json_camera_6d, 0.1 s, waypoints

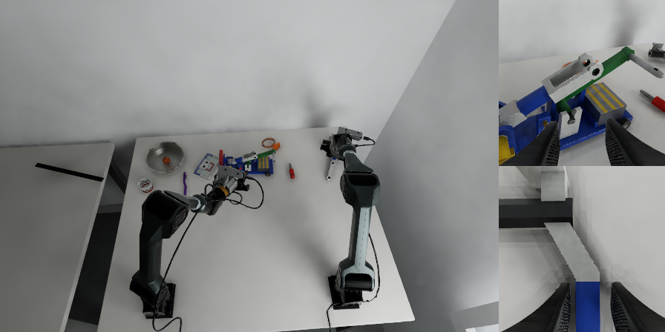R 378 -44 1251, 15 21 97, 94 29 -20, 33. L -34 27 1117, 48 -51 72, 88 28 -39, 37. Camera 1029, -1 -57 -82
{"right": {"position": [0.378, -0.044, 1.251], "rotation": [0.321, -0.934, 0.157, 0.936, 0.287, -0.203], "gripper": 0.033}, "left": {"position": [-0.034, 0.027, 1.117], "rotation": [0.006, -0.814, -0.580, 0.877, 0.283, -0.388], "gripper": 0.037}}

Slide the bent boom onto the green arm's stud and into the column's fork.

{"right": {"position": [0.376, -0.045, 1.255], "rotation": [0.321, -0.935, 0.149, 0.936, 0.290, -0.198], "gripper": 0.034}, "left": {"position": [-0.035, 0.027, 1.117], "rotation": [0.009, -0.814, -0.581, 0.875, 0.287, -0.389], "gripper": 0.038}}
